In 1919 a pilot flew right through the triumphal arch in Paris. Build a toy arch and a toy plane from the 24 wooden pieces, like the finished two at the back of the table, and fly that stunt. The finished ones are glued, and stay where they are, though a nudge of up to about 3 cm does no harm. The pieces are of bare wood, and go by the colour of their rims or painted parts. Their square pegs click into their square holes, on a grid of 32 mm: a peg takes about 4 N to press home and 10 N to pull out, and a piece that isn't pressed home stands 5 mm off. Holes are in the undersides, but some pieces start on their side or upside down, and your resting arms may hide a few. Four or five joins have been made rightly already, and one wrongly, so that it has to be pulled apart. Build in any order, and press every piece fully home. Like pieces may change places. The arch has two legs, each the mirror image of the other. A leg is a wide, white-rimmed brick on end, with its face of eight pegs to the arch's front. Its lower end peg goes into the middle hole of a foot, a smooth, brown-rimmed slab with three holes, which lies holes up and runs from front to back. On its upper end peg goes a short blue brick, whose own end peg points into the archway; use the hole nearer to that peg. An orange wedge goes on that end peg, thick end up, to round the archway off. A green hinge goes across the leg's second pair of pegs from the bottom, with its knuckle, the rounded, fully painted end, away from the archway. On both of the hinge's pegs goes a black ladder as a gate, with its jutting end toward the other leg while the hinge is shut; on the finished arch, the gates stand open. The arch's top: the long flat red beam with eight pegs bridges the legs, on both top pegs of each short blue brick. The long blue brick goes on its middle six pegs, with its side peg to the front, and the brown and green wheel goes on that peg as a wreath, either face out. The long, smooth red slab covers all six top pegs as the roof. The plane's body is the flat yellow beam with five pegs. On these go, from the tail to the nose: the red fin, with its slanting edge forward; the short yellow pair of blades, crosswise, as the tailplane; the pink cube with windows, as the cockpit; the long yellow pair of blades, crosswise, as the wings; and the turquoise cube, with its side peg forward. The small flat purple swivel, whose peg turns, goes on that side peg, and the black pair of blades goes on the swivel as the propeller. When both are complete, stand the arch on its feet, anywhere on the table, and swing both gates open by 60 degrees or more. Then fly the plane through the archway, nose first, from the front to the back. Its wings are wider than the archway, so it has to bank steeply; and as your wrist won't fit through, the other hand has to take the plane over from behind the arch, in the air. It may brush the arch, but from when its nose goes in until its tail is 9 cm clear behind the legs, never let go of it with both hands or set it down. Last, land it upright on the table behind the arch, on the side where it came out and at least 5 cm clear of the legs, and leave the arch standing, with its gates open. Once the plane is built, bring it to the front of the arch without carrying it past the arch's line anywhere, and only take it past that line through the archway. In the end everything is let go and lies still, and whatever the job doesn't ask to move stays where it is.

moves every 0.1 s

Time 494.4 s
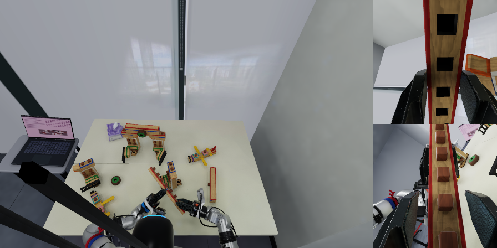C547 R493711328406490532510583556048e548717273 L484702340575458551509583555031e414704294

R492501502
R492500503
R492500503
R495500501500500500460
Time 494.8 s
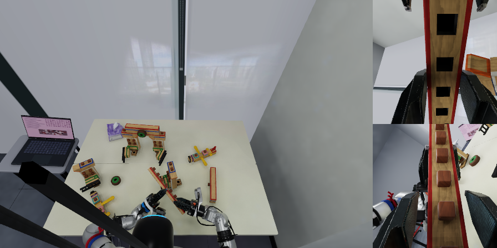C547 R491711329406490532510583556042e547718274 L484702340575458551509583555031e414704294

R498501500500500500460
R499501500500500499464
R499501500500500500470
R499500500500500500470
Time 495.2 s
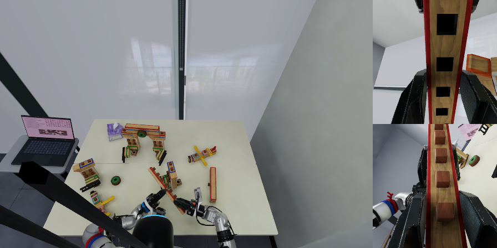C547 R491711330406490532510583555031e547718274 L484702340575458551509583555031e414704294

R500500500500500500470
R500501500
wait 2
R500500500
L500500501500500500519
L500500501500500500519
L500500501500500500517
hold
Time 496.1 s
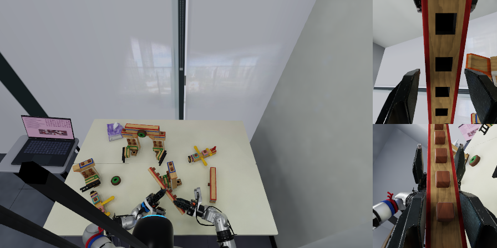C547 R491711329406490532510583555031e546718274 L484702340575458551509583555049e414704294

hold
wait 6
L497502498
L494504495
L489507493
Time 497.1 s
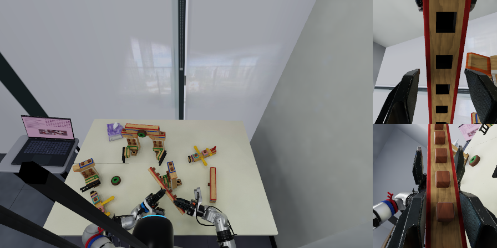C547 R491711330406490532510583555031e546718274 L483703340575457551509582556049e414704294

L488508492
L492507493
L494506493
L494506493
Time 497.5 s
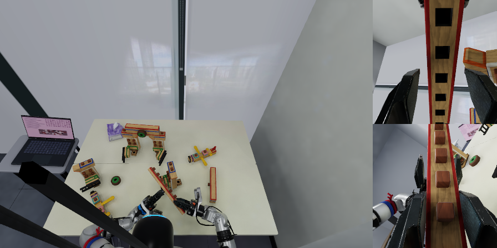C547 R491711330406490532510583555031e546718274 L480704338574457551509582556049e412703292

L493506493
L493506493
L493506493
L493506493
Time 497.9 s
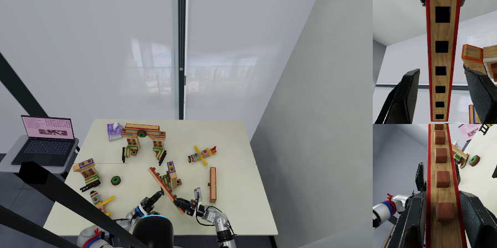C547 R491711330406490532510583555031e546718274 L477705336574457551509582556049e411703290

L496505495
L498504496
L500504497
L500504498
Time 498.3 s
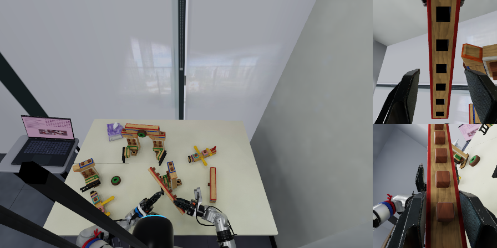C547 R491711330406490532510583555031e546718274 L477706336574457551510582556049e411703289

L500503498
L500503498
L500503498
L500502499
hold
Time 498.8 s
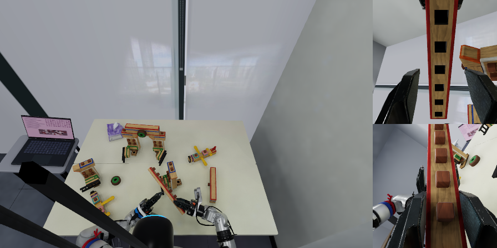C547 R491711330406490532510583555031e546718274 L477707335575457551509583555049e410703289

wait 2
L492492508498496500500
L485485516496491499500
L476482525494486497500
L472484529492484495500
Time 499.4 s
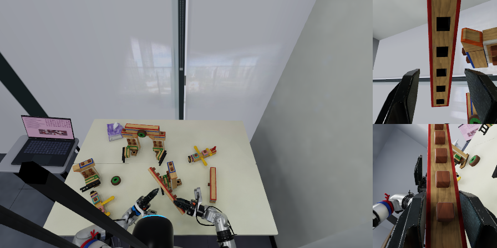C547 R491711330406490532510583555031e546718274 L471703340569460560504585552049e408700288

L477489524494487496500
L475491524493486495500
L471492525492485494500
L476493520494488495500
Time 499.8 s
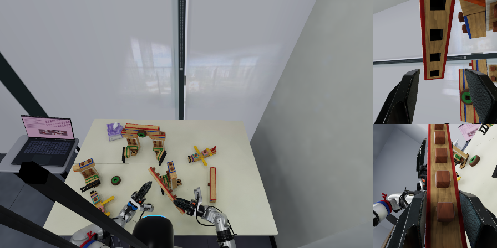C547 R491711330406490532510583555031e546718274 L464701348558463573500589546049e407698287

L475495519493487494500
L471497520491486492500
L464497522489483489500
L463498521489483488500
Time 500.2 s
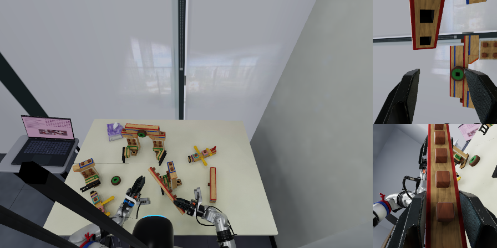C547 R491711330406490532510583555031e546718274 L453701355540468586502594534049e406696286

L465500517489484487500
Re496504500 L465501515488485487500
Re495504501 L467503513488486486500
L468503511489486485500
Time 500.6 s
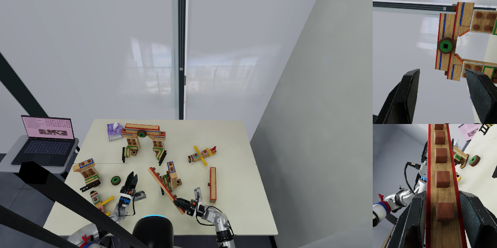C547 R491711330406490533510583555031e546719274 L441703360519477595511597521049e405695284

L470505509489487484500
L471505507490487483500
L473506505490488483500e499505494
L474507504490488482500
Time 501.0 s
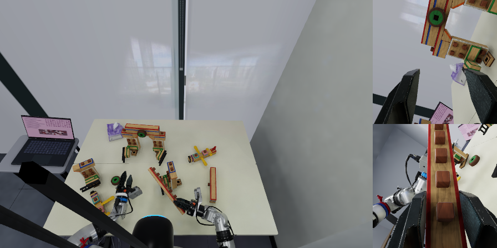C547 R491711330406490532511583555031e545719274 L431707361502489599527596510049e405696282

L477506503491489482500
L479504502492490481500
L481508499492491481500
L481508498492491480500
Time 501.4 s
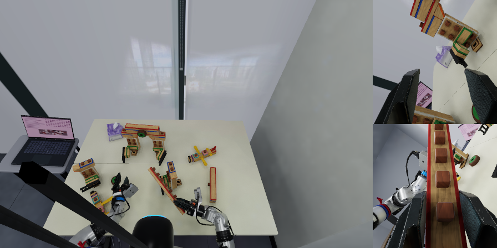C547 R491711330406490532510583555031e545719274 L425711361490501600544590503049e404697281

L483507497492491480500
L483506496493491480500
R493502497502498495490 L485506494493492480500
R486503495505496489490 L485505494493492480500
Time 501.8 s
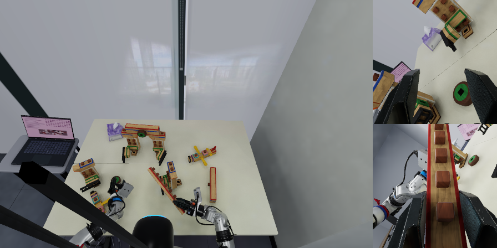C547 R490711329405492532512581557031e545719275 L419716358482517597565576499049e404697278

R481507492508494484490 L487503493494492479500
R480512490508493482490 L488503493494492479500
R481517491509494481490 L489502492495493478500
R482519491509495481490 L490500492495493478500
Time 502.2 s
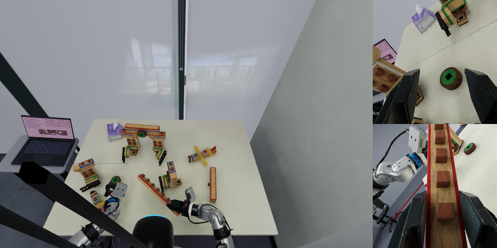C547 R483714327403508525523571567031e545718278 L416719355479531593581558498049e402695275

R484521493510496481490 L491498491496494478500
R486522493511496481490 L492496491496494478500
R488523495512496481490 L494493491497494477500
R489524496512497481490 L496490492498495477500
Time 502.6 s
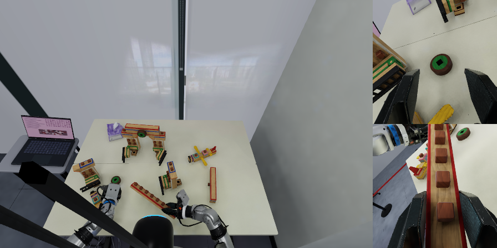C547 R478720325406526522533555577031e545718281 L413721350482544588593537500049e401691270

R490525497513498482490 L497486491498496477500
R491525498513498482490 L499481491499497477500
R492525499515498483490 L504475493500499476500
R493524500515498484490 L508471494502502476500e500506485
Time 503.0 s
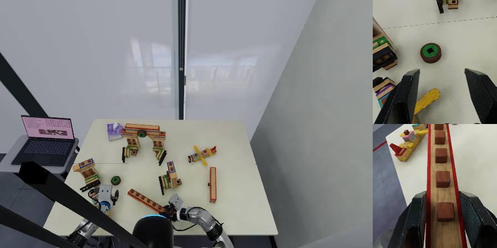C547 R475728324412541524540535585031e544718283 L414719345493552585599511501049e401687265

R494525500516498485490 L505476498503502484500e500509491
R494524501516497487490 L500486500502500493500
R496517501512498491490 L498493501
R497514500509498493490 L497496501
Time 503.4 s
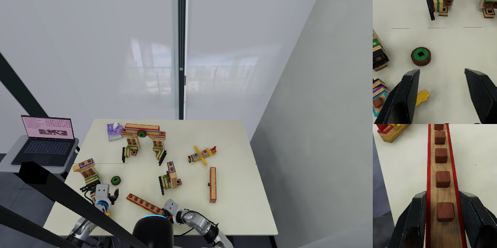C547 R473735323417548529541516590031e543718283 L416715344499552586600502500049e401689263

R499514500507499495490 L497496502
R499514500507499496490 L496497502
R500513501506500496490 L497498501e500506501
R500512500504499496490 L498498501e500507500
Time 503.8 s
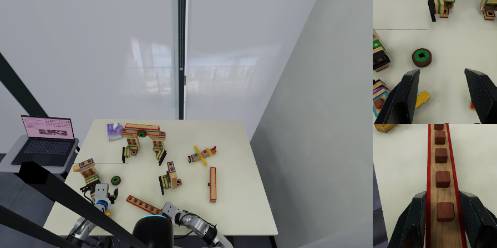C547 R472738323419549531540508591031e543718282 L415714345499551586600501500049e401689263

R500511500504499496490
R500511500504499497490 L499501499
R500510500504500498490
R500507500
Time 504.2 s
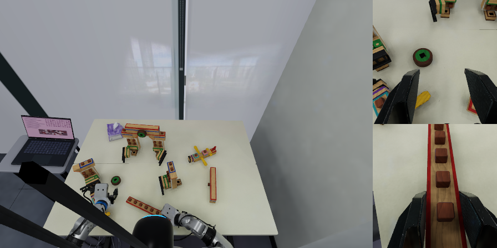C547 R472741323420550532539502592031e543718282 L415714345499552586600501501049e401690263

R501505499
R501503499
R501502500
R500502500
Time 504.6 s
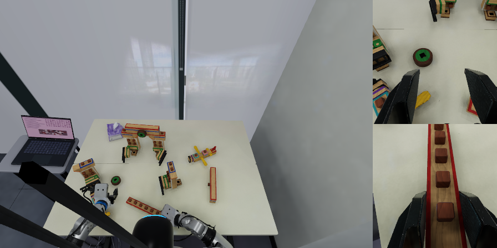C547 R472741323420550532539502592031e543718281 L415714345499551586600501501049e401690263

R500502500
R501502500
hold
hold
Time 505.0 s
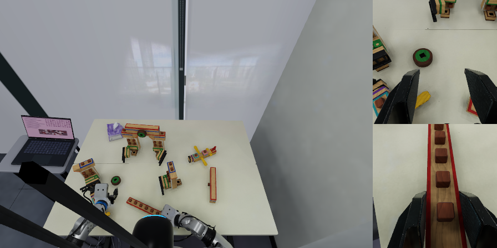C547 R472742323420551533539502592031e543719281 L415714345499551586600501501049e401690263

hold
hold
R500505500
R500509500500499499490
R500510499
